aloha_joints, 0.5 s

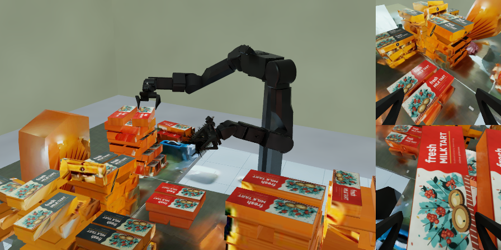R joints -53 35 22 -44 -51 78 57, 561 -304 355, 31 66 -69, 91 -41 1, 99. L joints -2 -4 1 114 5 0 -43, 439 213 312, 93 -3 -38, -3 -100 1, 99. Camera 1048 1675 984, -33 -88 -34, -94 35 0
[-0.043, -0.071, 0.013, 1.983, 0.083, 0.005, -0.756, 0.99, -0.922, 0.608, 0.379, -0.760, -0.896, 1.355, 1.000, 0.99]

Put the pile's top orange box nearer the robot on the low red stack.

[-0.043, -0.071, 0.013, 1.983, 0.083, 0.005, -0.756, 0.99, -0.921, 0.597, 0.379, -0.705, -0.725, 1.388, 0.852, 0.99]
